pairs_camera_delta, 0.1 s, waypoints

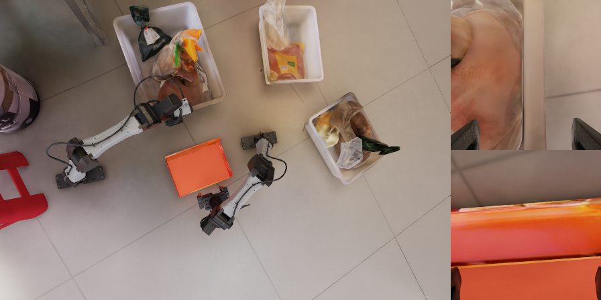R -72 201 1110, -31 -31 90, -93 27 -23, 98. L -209 -177 1028, 27 -26 93, 31 93 17, 67. Camera 1220, 19 -5 -98

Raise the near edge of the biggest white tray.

R: position x=+1 y=+20 z=+5 rotation rx=-0.5 ry=+1.1 rz=-2.8 | L: position x=+10 y=+0 z=-5 rotation rx=+0.2 ry=+1.5 rz=+1.0 grip=-1
